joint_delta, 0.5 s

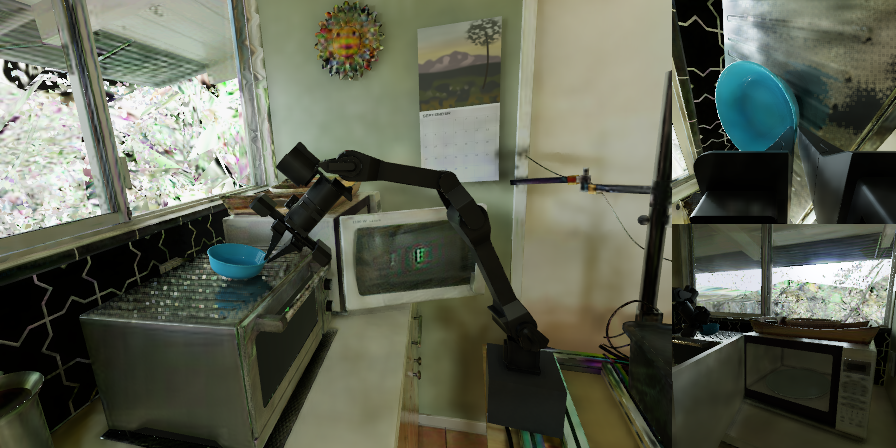R joints 24 115 128 -58 0 90, 482 212 293, 66 28 -70, -64 -29 -72, 2. Camera 103 754 499, 38 -90 -22, -92 -37 -7

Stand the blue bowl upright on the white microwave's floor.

R500482531477500499498
